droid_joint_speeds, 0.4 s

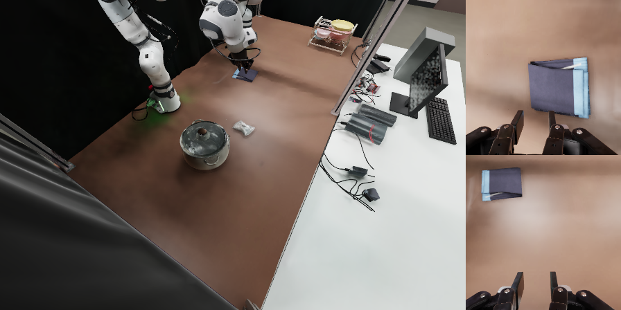R joints 40 -18 -24 -137 21 127 -88, 440 -315 305, 0 42 -91, 100 2 1, 35. L joints -66 -2 -10 -135 35 132 -14, 213 53 206, 43 4 -90, -90 -5 -43, 35. Camera 872 -1143 881, -28 47 -83, 86 52 0

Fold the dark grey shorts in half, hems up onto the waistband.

[0.00, 0.00, 0.00, 0.00, 0.00, 0.00, 0.00, 0.61, 0.00, 0.00, 0.00, 0.00, 0.00, 0.00, 0.00, 0.61]
